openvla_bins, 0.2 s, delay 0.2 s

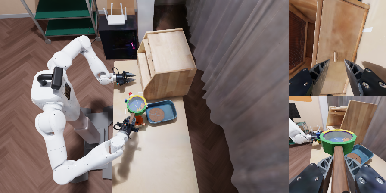R -87 151 1269, 26 -57 78, 96 26 -12, 24. L -93 -164 1601, 98 -3 21, -15 63 76, 39. Camera 1431, 1 -46 -89

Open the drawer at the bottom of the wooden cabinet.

128 128 128 128 128 128 0 128 128 128 128 128 128 119
